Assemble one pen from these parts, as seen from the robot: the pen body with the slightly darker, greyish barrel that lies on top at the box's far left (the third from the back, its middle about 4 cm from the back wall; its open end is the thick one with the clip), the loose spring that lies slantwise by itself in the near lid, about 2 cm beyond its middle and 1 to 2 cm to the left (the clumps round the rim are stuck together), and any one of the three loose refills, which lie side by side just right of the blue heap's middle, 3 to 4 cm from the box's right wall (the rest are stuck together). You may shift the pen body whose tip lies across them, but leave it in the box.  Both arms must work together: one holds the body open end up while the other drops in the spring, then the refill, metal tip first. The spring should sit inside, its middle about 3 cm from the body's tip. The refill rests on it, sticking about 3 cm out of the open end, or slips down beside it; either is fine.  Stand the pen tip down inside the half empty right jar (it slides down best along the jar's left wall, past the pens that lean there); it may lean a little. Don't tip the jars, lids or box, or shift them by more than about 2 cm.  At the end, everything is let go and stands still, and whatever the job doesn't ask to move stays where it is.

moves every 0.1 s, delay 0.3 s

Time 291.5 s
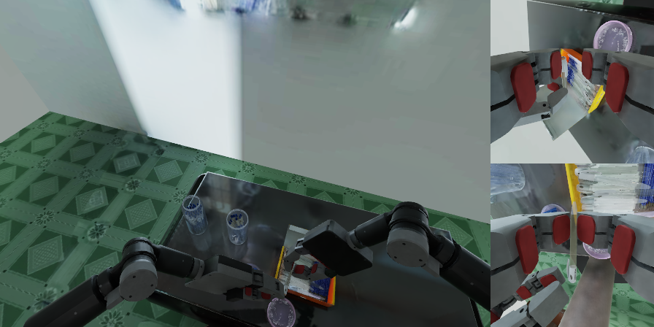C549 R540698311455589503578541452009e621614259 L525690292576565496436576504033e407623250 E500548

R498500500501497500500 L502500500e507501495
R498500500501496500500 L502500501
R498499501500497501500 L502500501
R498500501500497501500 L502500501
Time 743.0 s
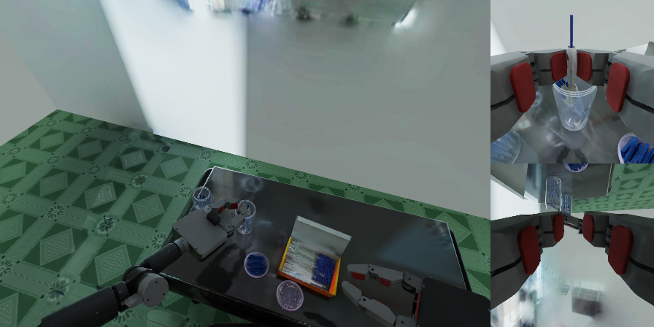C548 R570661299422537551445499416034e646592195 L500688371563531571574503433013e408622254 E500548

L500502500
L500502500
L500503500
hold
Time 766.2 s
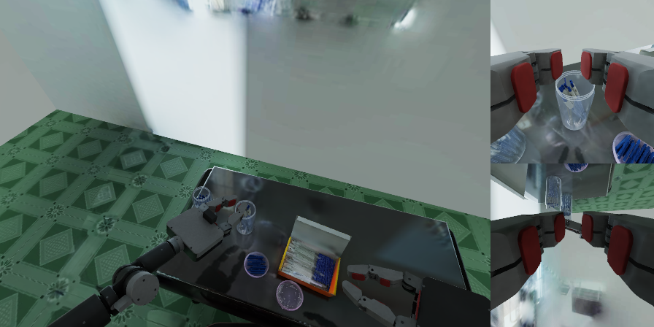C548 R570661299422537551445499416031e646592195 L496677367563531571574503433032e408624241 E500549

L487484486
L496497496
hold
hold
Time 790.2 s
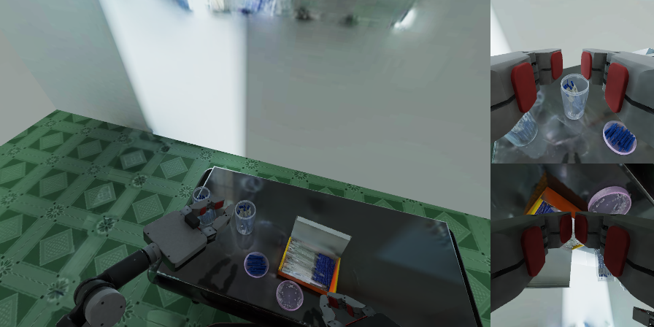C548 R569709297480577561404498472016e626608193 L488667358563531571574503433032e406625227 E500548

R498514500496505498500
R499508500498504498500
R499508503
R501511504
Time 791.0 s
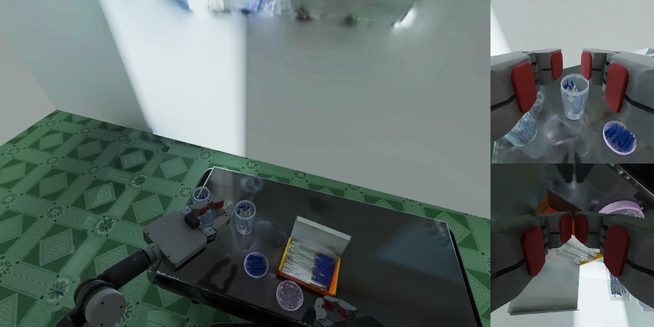C548 R568719297489581557402500482015e616614196 L488667358563531571574503433032e406625227 E500548

R501508503
R501507503
R502505502
R501504503
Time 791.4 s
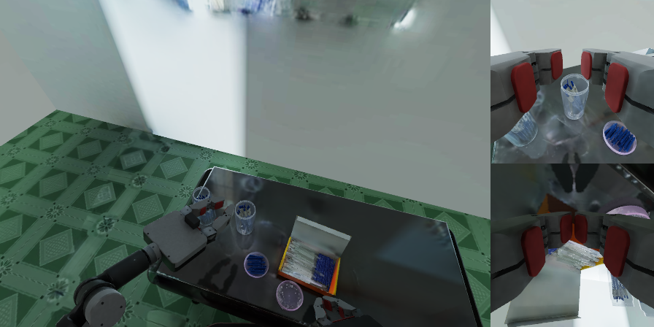C548 R569724298489581557402500482016e616615198 L488667358563531571574503433032e406625227 E500548

R502503504
R502502504
R501502503
R501501503
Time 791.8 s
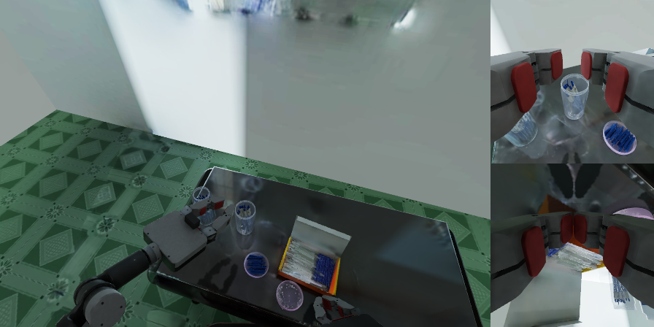C548 R569725300489581558402500481013e616616200 L488667358563531571574503433032e406625227 E500548

R502500503e497500499
R502500503e497500499
R501500503
R501499503
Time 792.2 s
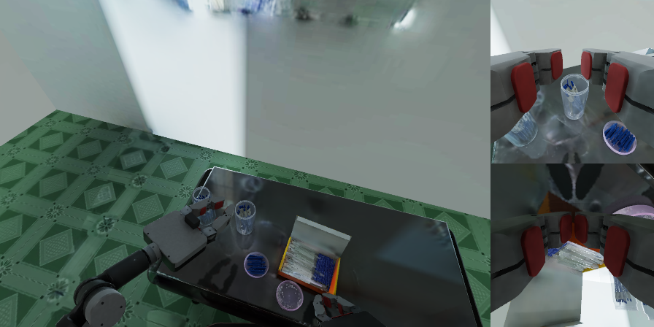C548 R570726301490581558402501481015e616616200 L488667358563531571574503433032e406625227 E500548

R501499502
R501500502
R501500502
R501500503
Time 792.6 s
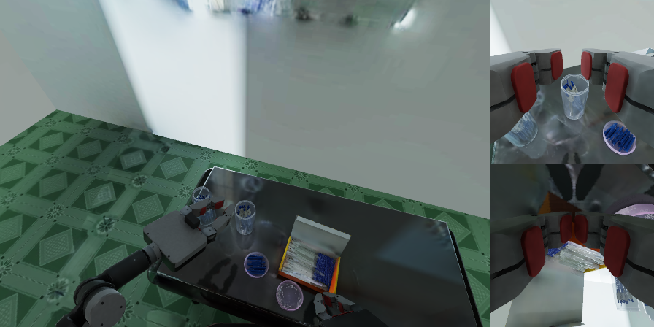C548 R570726302489581557402500482015e615616201 L488667358563531571574503433032e406625227 E500548

R501500502
R501500502
R501500502
R501500502
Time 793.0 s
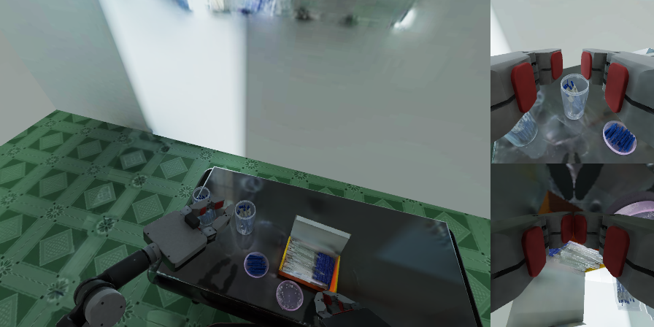C548 R571726303489581557402500482014e616617201 L488667358563531571574503433032e406625227 E500548

R501500502
R501500502
R501500502
hold
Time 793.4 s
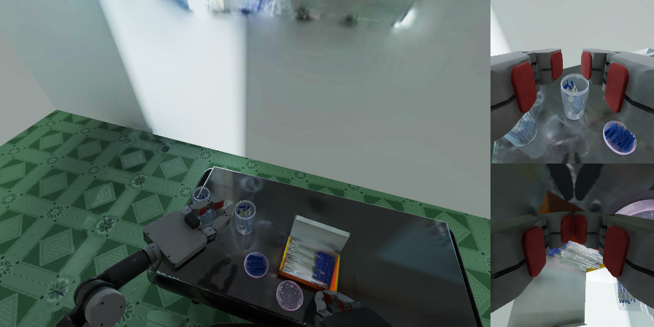C548 R571726304489581557402500482014e616617202 L488667358563531571574503433032e406625227 E500548

hold
hold
hold
hold
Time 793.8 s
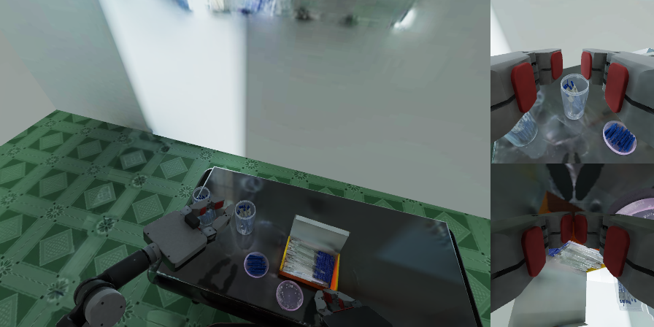C548 R571726304489581557402500482014e616617202 L488667358563531571574503433032e406625227 E500548

hold
hold
hold
hold
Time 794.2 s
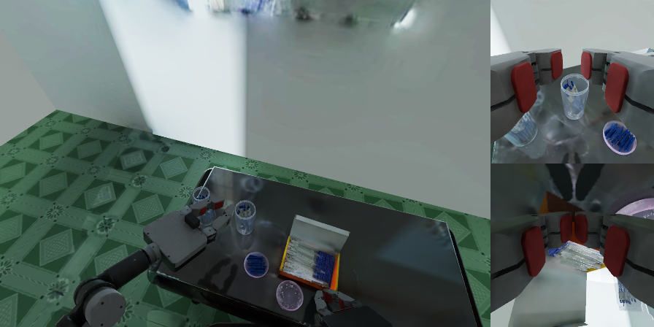C548 R571726304489581557402500482015e616617202 L488667358563531571574503433032e406625227 E500548

hold
hold
R497497495
R495495490
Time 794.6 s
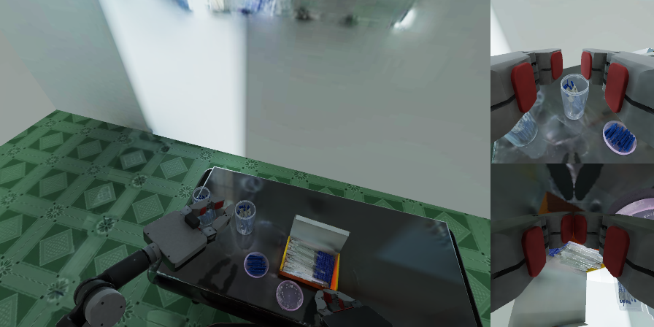C548 R571726304489581557402500482014e616617202 L488667358563531571574503433032e406625227 E500548

R496496490
R495481488500500500507
R494465486500500500508
R502464489499500501509
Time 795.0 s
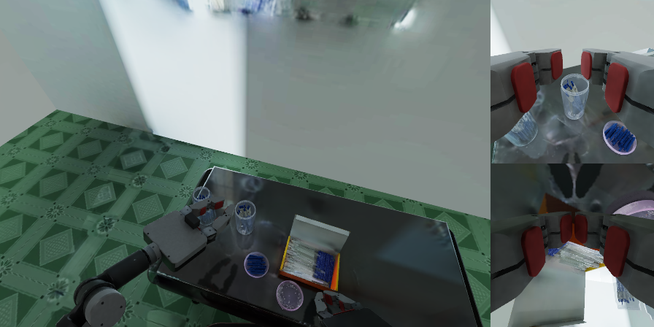C548 R571725302490581557402500482015e616616200 L488667358563531571574503433032e406625227 E500548

R511466492499500501507
R514466494500500500508e511486484
R515466494500500500511e510485485
R515466493500501501509
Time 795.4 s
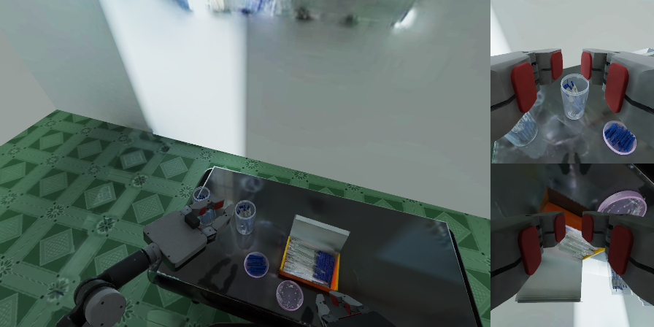C548 R571711298490581558402500482027e618612194 L488667358563531571574503433032e406624227 E500548

R515465495500500501509
R508481496
R501497498
hold
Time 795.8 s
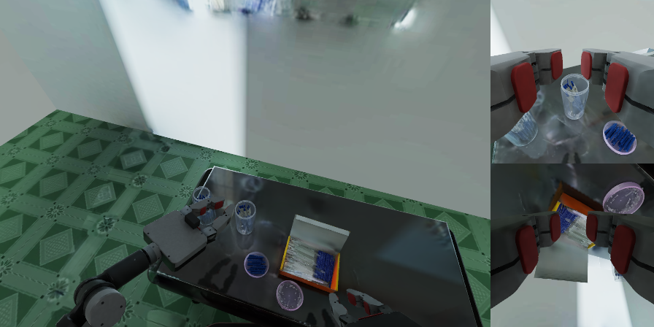C548 R578696295490581557402500482043e623606188 L488667358563531571574503433032e406624227 E500548

hold
hold
hold
hold
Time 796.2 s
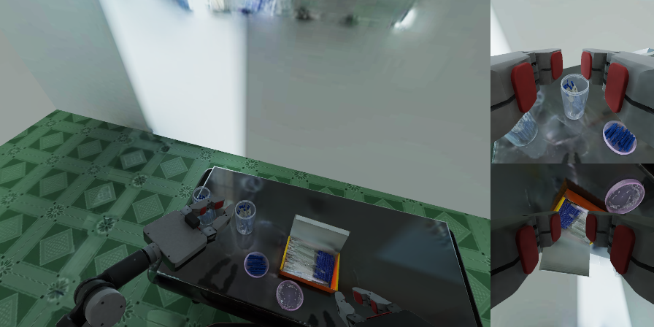C548 R580693295489581558402500482042e625605187 L488667358563531571574503433032e406624227 E500548

hold
hold
hold
hold
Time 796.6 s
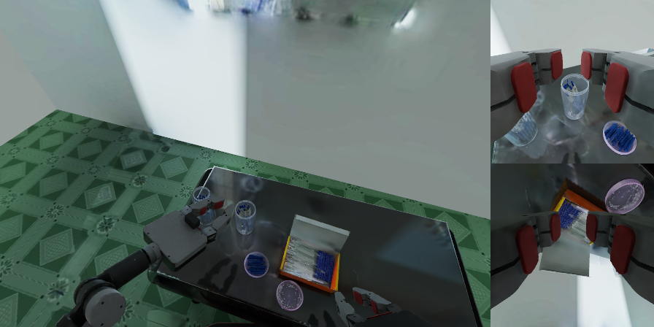C548 R580693295489581558402500482042e625605187 L488667358563531571574503433032e406624227 E500548

hold
hold
hold
hold
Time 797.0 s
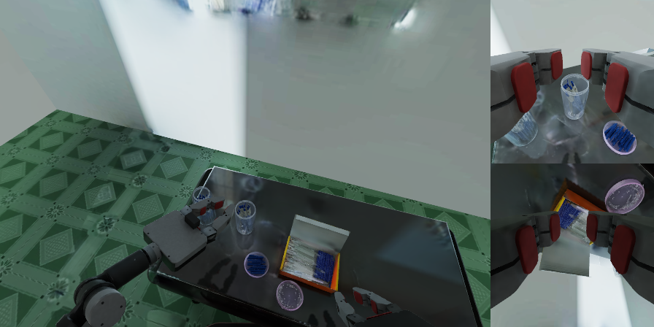C548 R580693295489581558402500482043e625605187 L488667358563531571574503433032e406624227 E500548

hold
hold
hold
hold
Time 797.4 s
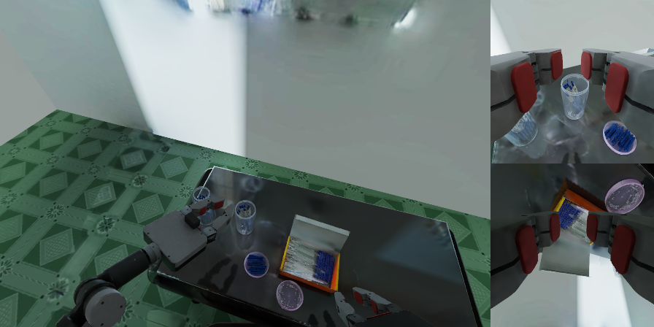C548 R580693295489581558402500482044e625605187 L488667358563531571574503433032e406624227 E500548

hold
hold
hold
hold
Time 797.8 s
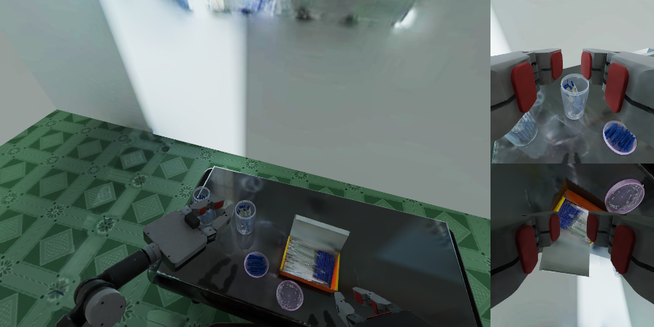C548 R580693295489581558402500482044e625605187 L488667358563531571574503433032e406624227 E500548

hold
hold
hold
hold
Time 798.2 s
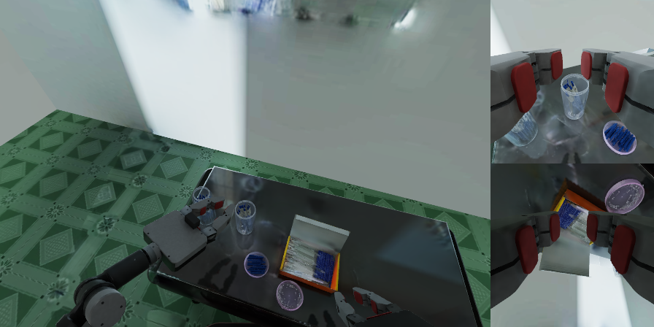C548 R580693295489581558402500482045e625605187 L488667358563531571574503433032e406624227 E500548

hold
hold
hold
hold
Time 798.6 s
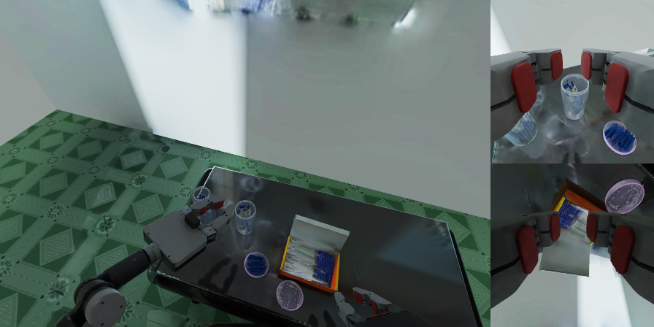C548 R580693295489581558402500482044e625605187 L488667358563531571574503433032e406624227 E500548

hold
hold
hold
hold
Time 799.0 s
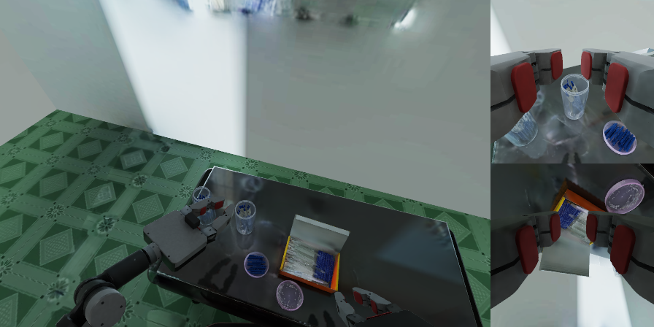C548 R580693295489581558402500482045e625605187 L488667358563531571574503433032e406624227 E500548

hold
hold
hold
hold
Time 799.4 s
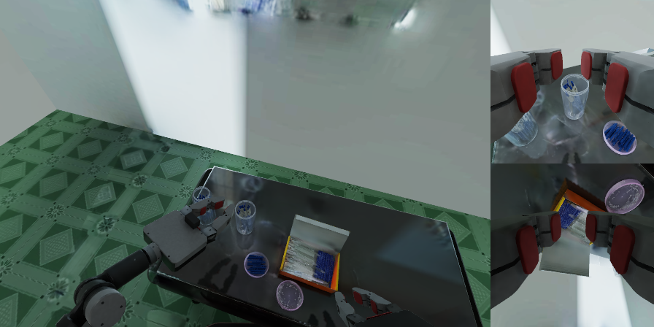C548 R580693295489581558402500482045e625605187 L488667358563531571574503433032e406624227 E500548

hold
hold
hold
hold
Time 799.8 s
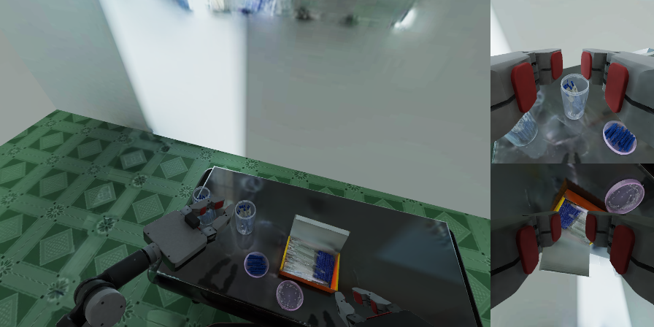C548 R580693295489581558402500482043e625605187 L488667358563531571574503433032e406624227 E500548

hold
hold
hold
hold
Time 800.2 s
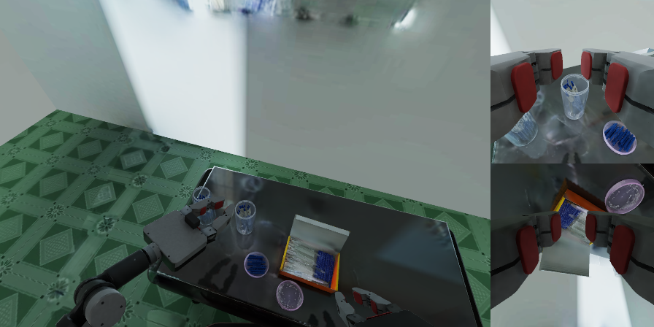C548 R580693295489581558402500482042e625605187 L488667358563531571574503433032e406624227 E500548

hold
hold
hold
hold
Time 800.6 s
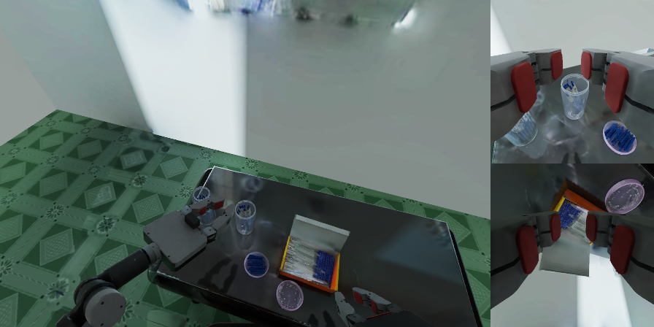C548 R580693295489581558402500482042e625605187 L488667358563531571574503433032e406624227 E500548

hold
hold
hold
hold
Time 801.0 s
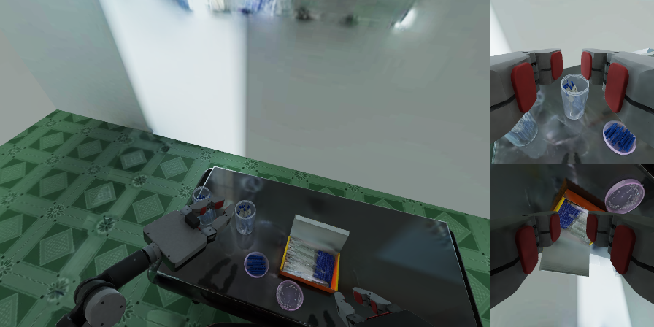C548 R580693295489581558402500482042e625605187 L488667358563531571574503433032e406624227 E500548

hold
hold
hold
hold
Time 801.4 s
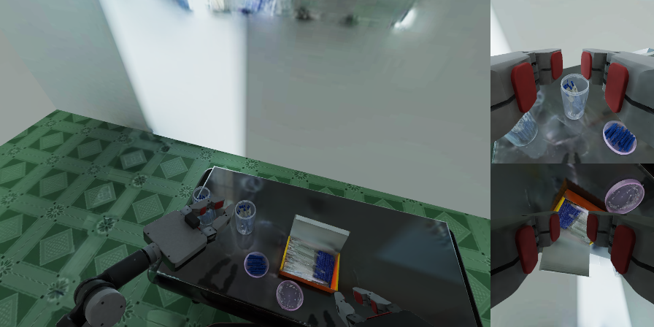C548 R580693295489581558402500482043e625605187 L488667358563531571574503433032e406624227 E500548

hold
hold
hold
hold
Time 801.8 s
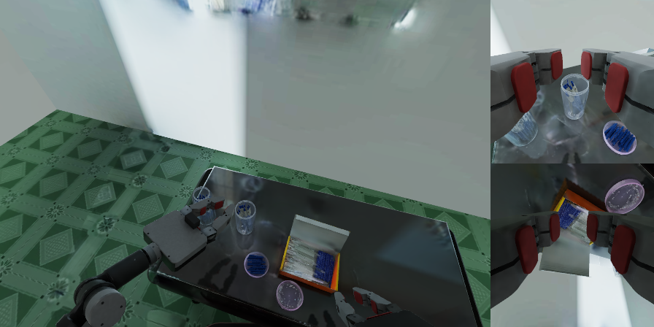C548 R580693295489581558402500482044e625605187 L488667358563531571574503433032e406624227 E500548

hold
hold
hold
hold
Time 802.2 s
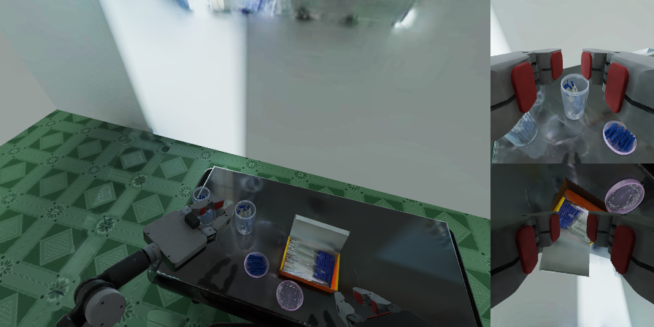C548 R580693295489581558402500482045e625605187 L488667358563531571574503433032e406624227 E500548

hold
hold
hold
hold
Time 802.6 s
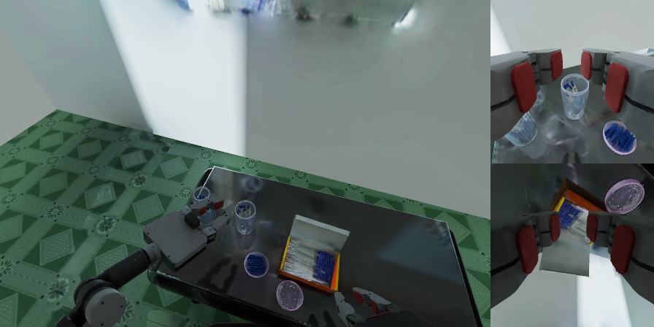C548 R580693295489581558402500482044e625605187 L488667358563531571574503433032e406624227 E500548

hold
hold
hold
hold
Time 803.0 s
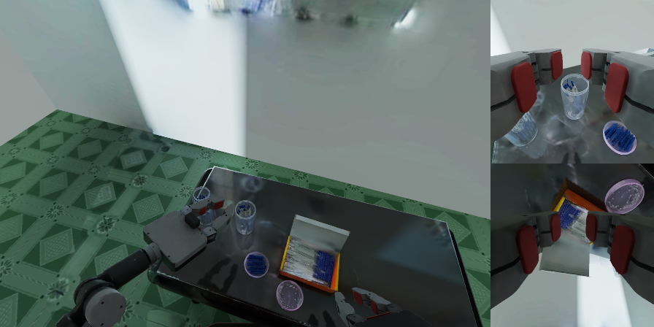C548 R580693295489581558402500482043e625605187 L488667358563531571574503433032e406624227 E500548

hold
hold
hold
hold
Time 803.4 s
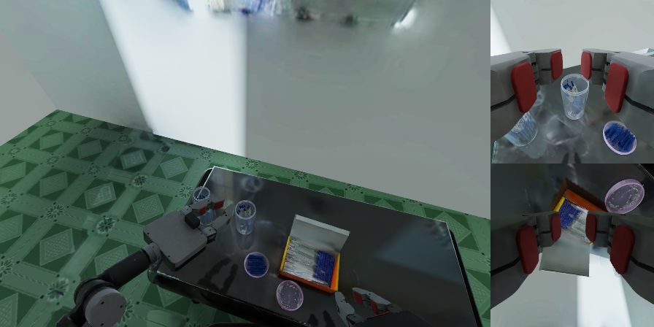C548 R580693295489581558402500482043e625605187 L488667358563531571574503433032e406624227 E500548

hold
hold
hold
hold
